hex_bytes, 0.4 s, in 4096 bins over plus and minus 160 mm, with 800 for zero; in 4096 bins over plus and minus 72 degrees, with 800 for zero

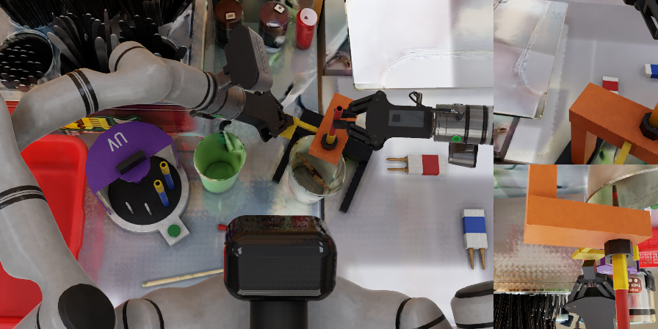R 144 925 394, -97 20 13, -14 0 -99, 11. L 67 1018 430, 64 76 10, 14 1 -99, 0. Camera 1220, 0 95 33, 100 0 0

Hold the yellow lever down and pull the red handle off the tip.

86E7FC818800800800FFF800800800800800800FFF
